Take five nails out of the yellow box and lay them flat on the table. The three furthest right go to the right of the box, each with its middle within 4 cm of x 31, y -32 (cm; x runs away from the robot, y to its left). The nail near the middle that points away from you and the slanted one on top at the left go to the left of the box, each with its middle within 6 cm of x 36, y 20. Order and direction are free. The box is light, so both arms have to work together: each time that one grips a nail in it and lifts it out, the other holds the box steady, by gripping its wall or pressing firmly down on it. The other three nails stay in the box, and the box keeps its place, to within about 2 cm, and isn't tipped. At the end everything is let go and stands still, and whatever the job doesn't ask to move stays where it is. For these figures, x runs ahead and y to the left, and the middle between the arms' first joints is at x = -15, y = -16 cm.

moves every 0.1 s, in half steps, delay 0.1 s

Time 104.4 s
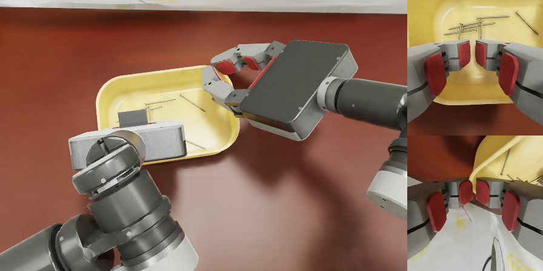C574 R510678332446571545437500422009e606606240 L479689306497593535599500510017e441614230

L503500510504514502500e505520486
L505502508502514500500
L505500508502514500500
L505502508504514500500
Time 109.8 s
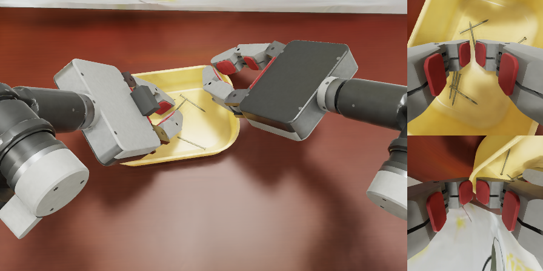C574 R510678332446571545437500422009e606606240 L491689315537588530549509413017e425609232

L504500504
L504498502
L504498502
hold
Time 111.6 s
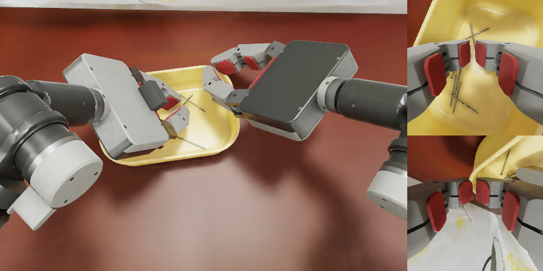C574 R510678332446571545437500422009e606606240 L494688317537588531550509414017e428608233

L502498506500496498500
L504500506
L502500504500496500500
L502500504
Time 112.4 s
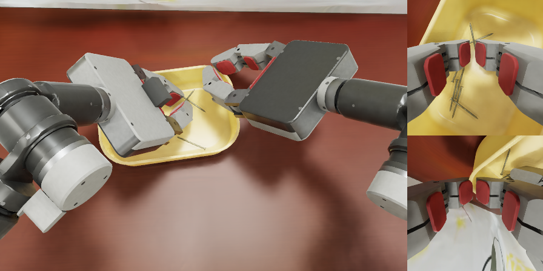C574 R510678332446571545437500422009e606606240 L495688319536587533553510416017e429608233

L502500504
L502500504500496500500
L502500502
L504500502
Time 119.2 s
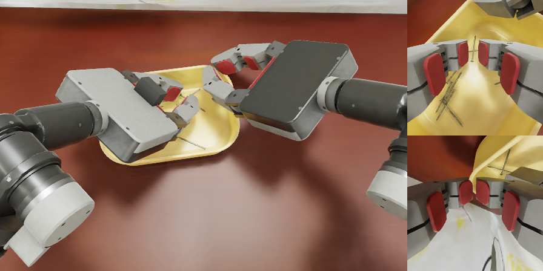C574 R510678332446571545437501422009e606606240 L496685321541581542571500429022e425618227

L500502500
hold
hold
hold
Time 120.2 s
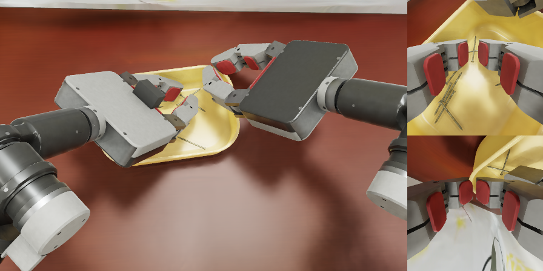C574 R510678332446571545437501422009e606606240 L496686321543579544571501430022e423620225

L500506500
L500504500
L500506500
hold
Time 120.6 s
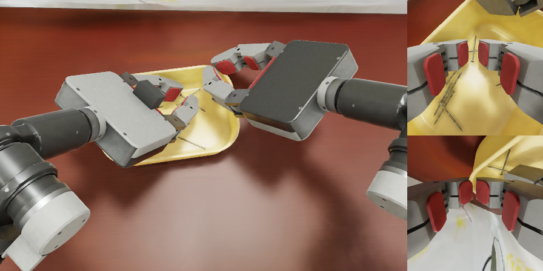C574 R510678332446571545437501422009e606606240 L496686321543579544571501430022e423620225

hold
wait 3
L500502498
L500504498
L500504500
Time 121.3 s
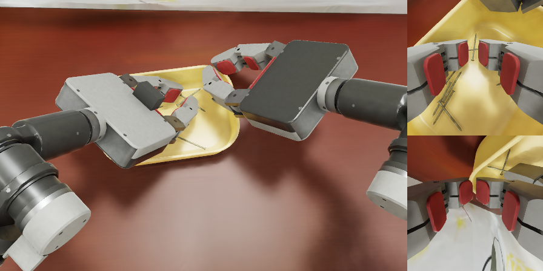C574 R510678332446571545437501422009e606606240 L496687321543579544571501430022e423621224

L500504500
L500506500
L498504500
L498504500
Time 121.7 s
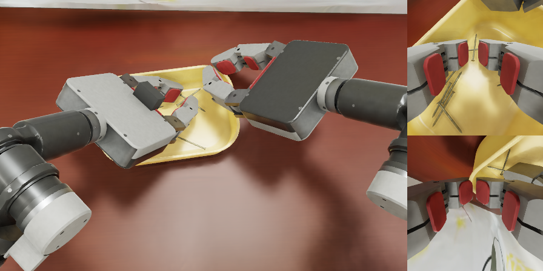C574 R510678332446571545437501422009e606606240 L496688322543578544571501430022e423621224

hold
hold
hold
hold
L500500498500500500489
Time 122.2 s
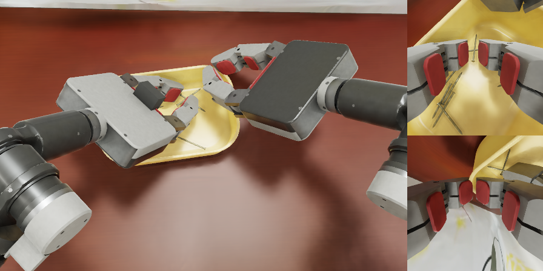C574 R510678332446571545437501422009e606606240 L496688322543578545571501429022e423621224

L500500498500500500489
L500502500
hold
hold
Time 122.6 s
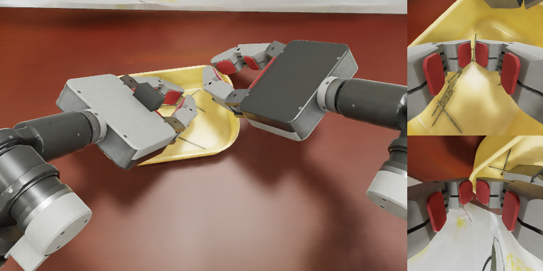C574 R510678332446571545437501422009e606606240 L496689321543579544571501430011e423621224

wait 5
L500496500
L500490500
L500488502
L500488502
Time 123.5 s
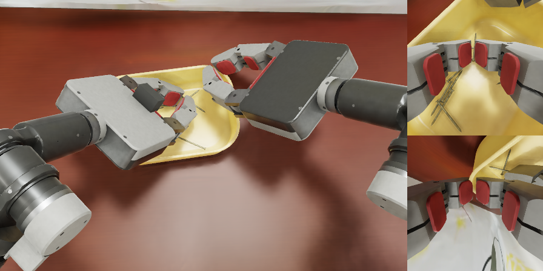C574 R510678332446571545437501422009e606606240 L496689321543579544571501430011e423621224

L500488500
L500488500
L500488500
L502486500
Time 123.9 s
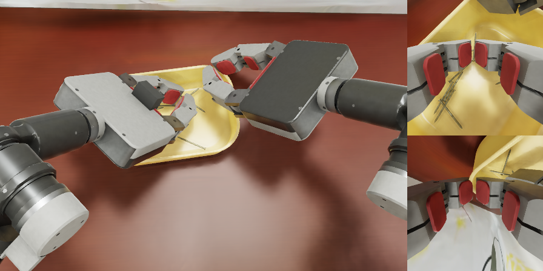C574 R510678332446571545437501422009e606606240 L496686321543579544571501429011e423620225

L500492500
hold
hold
hold
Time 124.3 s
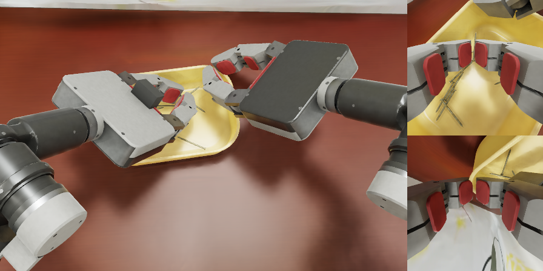C574 R510678332446571545437501422009e606606240 L496685321543579544571501430011e423620225

hold
L498488498
L496476496
L491452493
L489432489
L475436488498492500500
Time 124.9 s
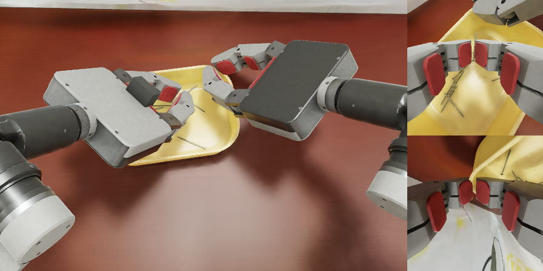C574 R510678332446571545437501422009e606606240 L495679319543579544571500430011e422618226

L461448485496484500500
L445468486494472500500
L433486487492462501500
L429494485492462501500
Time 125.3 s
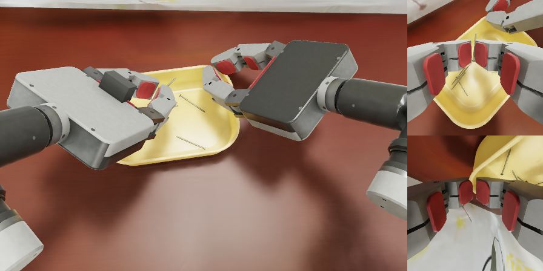C574 R510678332446571545437501422009e606606240 L484667317535581547582498443011e419616226

L427496483492462501500
L429496483492460503500
L429496485490460503500
L429496485490460501500
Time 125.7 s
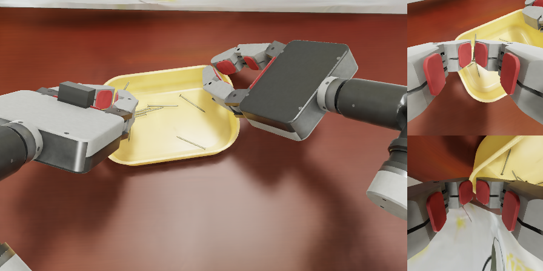C574 R510678332446571545437501422009e606606240 L467667313518585550596496472011e419618225

L427494485492460501500
L431498485492462501500
L433502483492462501500
L445510484492464501500
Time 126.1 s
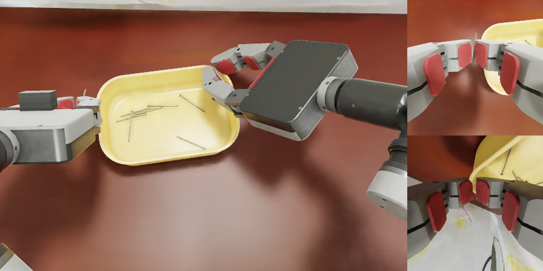C574 R510678332446571545437501422009e606606240 L454666309505588548600496498011e421617226

L459518483492468501500
L466526480492470501500
L470534480494472500500
L474538480494472502500
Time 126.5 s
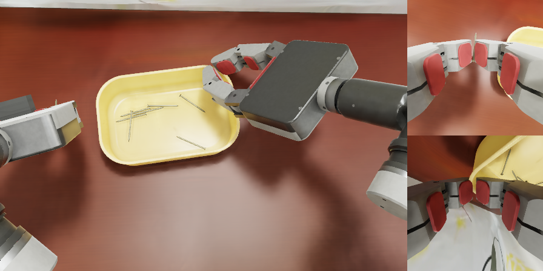C574 R510678332446571545437501422009e606606240 L442670306491590542596497527011e425618227

L476544478492472503500
L483540481494476500500
L485534483494480500500
L491526489496488500500
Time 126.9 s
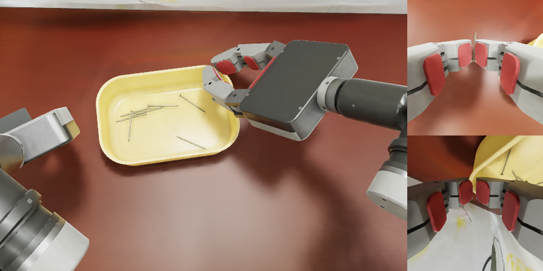C574 R510678332446571545437501422009e606606240 L437679301482592534589500546011e428620225

L496522496
L498522498
L500522498
L500522498
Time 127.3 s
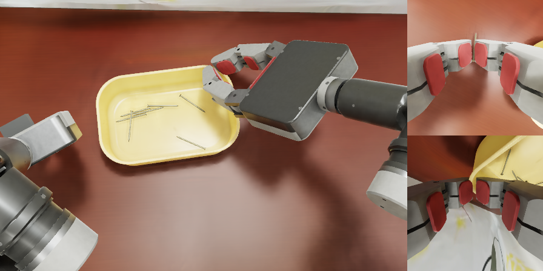C574 R510678332446571545437501422009e606606240 L436684300482593533587500549011e429622224

L498520500
L500512500
hold
hold
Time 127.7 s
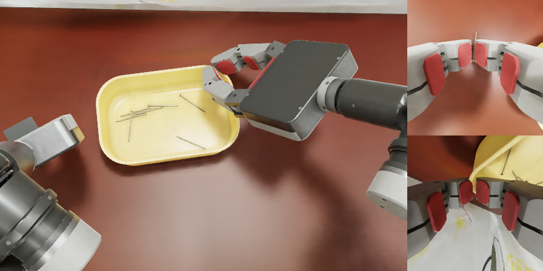C574 R510678332446571545437501422009e606606240 L436687300481593533587500549011e428623223

hold
L500502500
L500504500
L500504500
L500504500
L500504500
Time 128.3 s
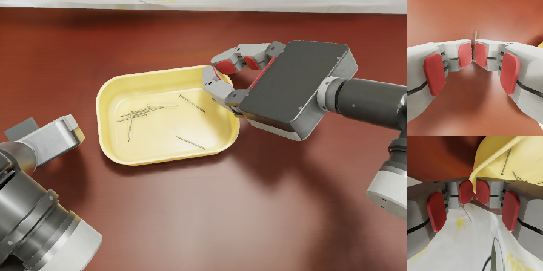C574 R510678332446571545437501422009e606606240 L436688300482593533587500549011e428624223

L500504500
L500506498
L500506500
L498504500
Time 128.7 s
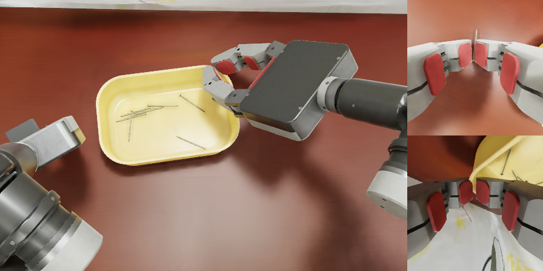C574 R510678332446571545437501422009e606606240 L436689300481593533587500550011e428624222

hold
hold
hold
hold
L500500500500498500513
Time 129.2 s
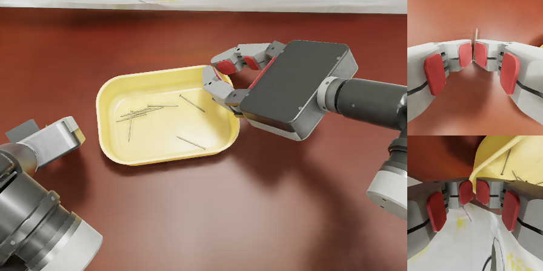C574 R510678332446571545437501422009e606606240 L436689300481593533587500550011e428624222

L500500500500498500513
hold
hold
hold
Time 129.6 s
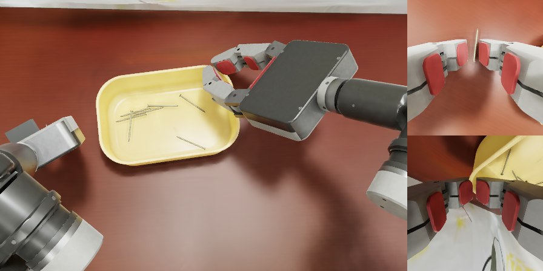C574 R510678332446571545437501422009e606606240 L436689300481593533587500550023e428624222

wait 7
L500490500
L500480500
L502460502
L502446500
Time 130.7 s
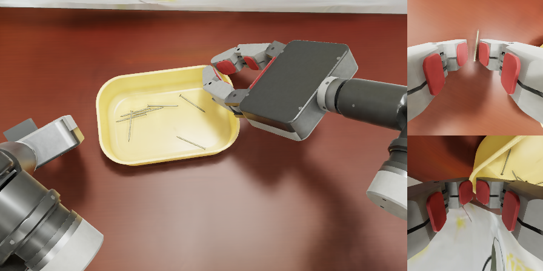C574 R510678332446571545437501422009e606606240 L436686300481593532586501550024e429623223

L500442502
L500442502
L502456502
L502472504
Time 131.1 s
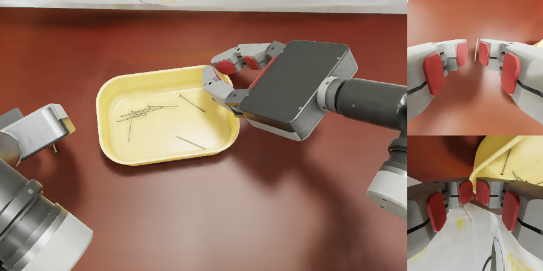C574 R510678332446571545437501422009e606606240 L436675299481593532586501551024e430618227

L500488500
L500498500
hold
hold
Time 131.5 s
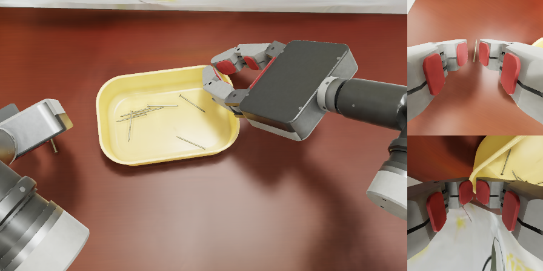C574 R510678332446571545437501422009e606606240 L436672300481593532586500550024e431616228

L510498501500504500540
L520498504500508500540
L541498507500514500540
L557494510498520500540
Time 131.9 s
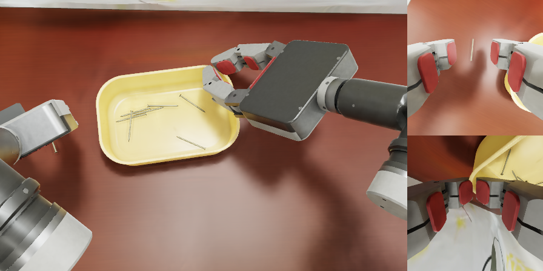C574 R510678332446571545437501422009e606606240 L439672300482593533588500547072e432616229

L573494515498528500523
L588492518500532500506
L596492517498532498500
L598490517498534498500
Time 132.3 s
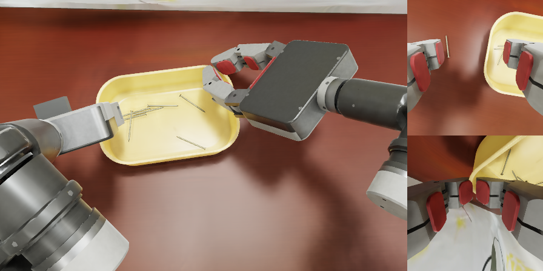C574 R510678332446571545437501422009e606606240 L454671303489593535595501530105e436613230

L594490517498534500500
L591492515498532500500
L575492514500526500500
L561494511500522500500
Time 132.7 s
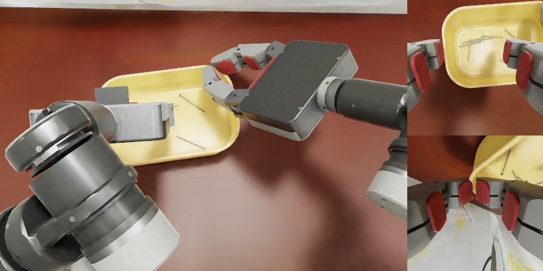C574 R510678332446571545437501422009e606606240 L477669307499594535600500502105e443605234

L541496507498516500500
L524496504500508500500e499478508
L512496503e492486507
hold
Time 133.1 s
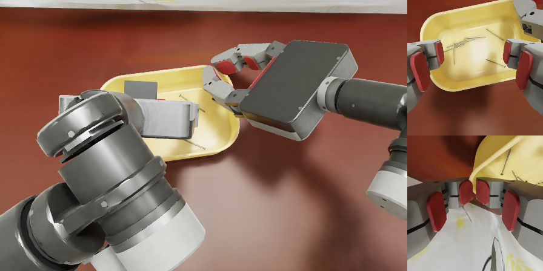C574 R510678332446571545437501422009e606606240 L485668308503594534600500492105e445601235

hold
hold
hold
L496502504502498502460
L493502509504496502460
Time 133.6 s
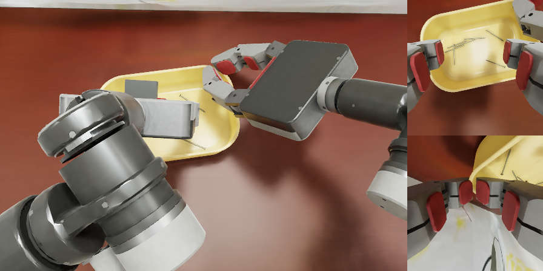C574 R510678332446571545437501422009e606606240 L485668309502594535600500492086e445601235

L489504511506494502460
L487504513508492503460
L487506513508492503490
L487506513508492503500
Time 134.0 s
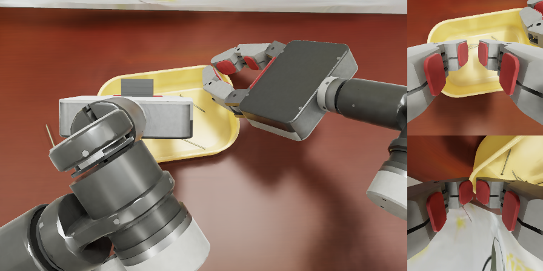C574 R510678332446571545437501422009e606606240 L482668312499592540600503498021e444603234

L485504513508490503500
L487504513510490503500
L487504513510492503500
L489506513508492503500
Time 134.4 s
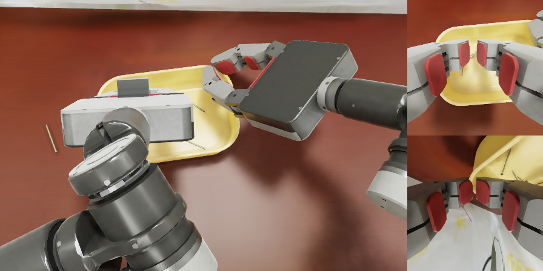C574 R510678332446571545437501422009e606606240 L479669315493588546600505505020e445606233

L487506515508492503500e517520487
L487506513508492503500e517524485
L491508509508492501500
L489506511508492503500
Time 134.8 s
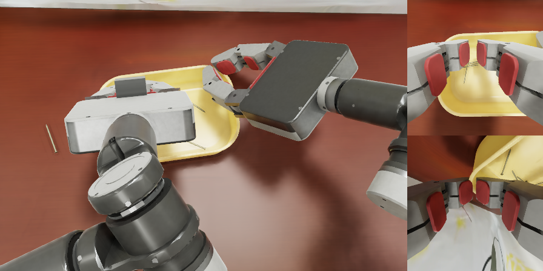C574 R510678332446571545437501422009e606606240 L476670318488585552599507512020e447610231

L489508511508492503500
L491510509508492503500
L488526507508494503500e512534477
L486540507508498503500e506546469
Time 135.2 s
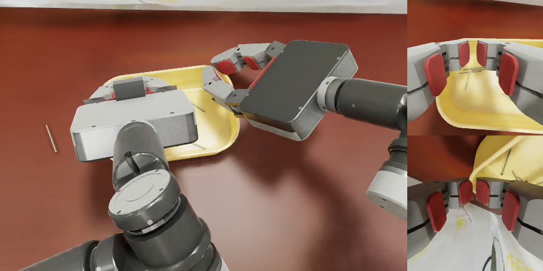C574 R510678332446571545437501422009e606606240 L474671320483581556598508518020e447613230

L492554499506500502500
L492560497506500502500
L494548496506500502500
L496532496e510532469
